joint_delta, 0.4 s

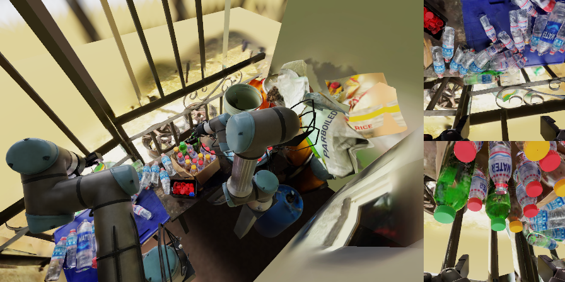R joints 69 -88 143 -173 -49 -50, 510 -143 269, 57 48 -66, -64 77 1, 84. L joints 73 -126 111 -103 -81 -16, 376 344 552, 49 2 -87, -3 100 0, 87. Camera -161 165 1129, 51 -37 -78, -59 -81 0

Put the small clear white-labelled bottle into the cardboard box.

R500480493527500500503
